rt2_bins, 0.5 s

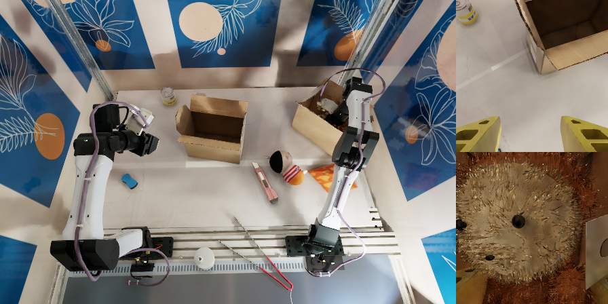R 479 -438 78, 13 10 -99, 70 -72 2, 67. L 293 253 290, 56 -33 -76, -49 -87 1, 42. Camera -169 -5 998, 50 0 -87, -1 -100 -1

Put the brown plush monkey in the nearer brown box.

0 129 129 129 128 128 128 71 128 128 128 128 128 128 139
